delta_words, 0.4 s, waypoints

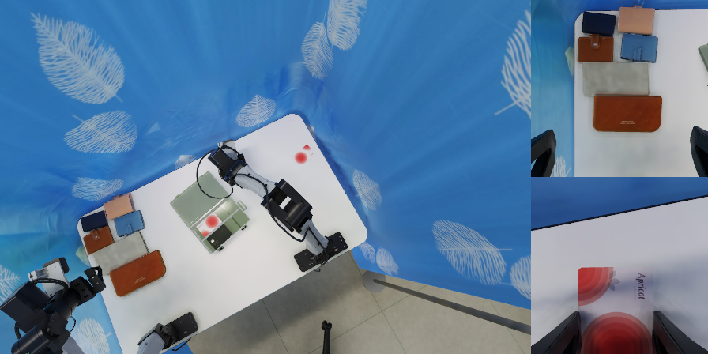R -147 1178 334, -14 88 46, 96 0 29, 52. L -518 871 -87, -22 88 42, 88 0 47, 98. Camera 1192, -1 97 23, 100 1 0

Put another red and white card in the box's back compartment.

R right 2 up 2 near 17 tipnear 1 cw 17 close 3 L tipaway 0
